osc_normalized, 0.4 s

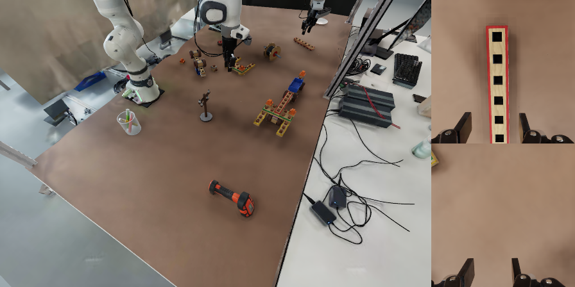R 423 -260 180, 0 0 -100, 75 -66 0, 45. L 683 554 98, 0 2 -100, -48 -88 -2, 54. Camera 821 -1087 765, -29 48 -83, 87 49 -2

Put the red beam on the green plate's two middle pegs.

[0.000, 0.000, 0.000, 0.000, 0.000, 0.000, -0.02, 0.003, 0.003, -0.034, 0.003, 0.000, 0.002, -0.23]
